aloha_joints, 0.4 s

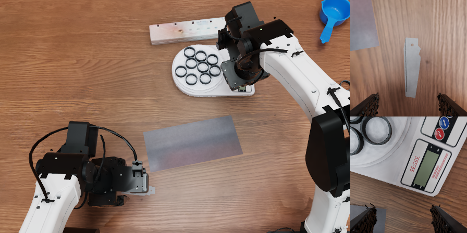R joints 21 115 92 -58 0 -1, 401 -112 92, 15 4 -99, 35 -94 2, 42. L joints -4 64 31 -56 23 86, 144 174 71, 0 -39 -92, -100 0 -1, 50. Camera 21 46 901, 33 1 -94, -2 -100 -1
[-0.069, 1.112, 0.545, -0.973, 0.394, 1.494, 0.56, 0.359, 2.000, 1.608, -1.007, -0.001, -0.024, 0.48]

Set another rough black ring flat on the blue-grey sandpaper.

[-0.069, 1.112, 0.545, -0.973, 0.394, 1.494, 0.56, 0.068, 1.872, 1.367, -0.964, -0.006, -0.203, 0.54]
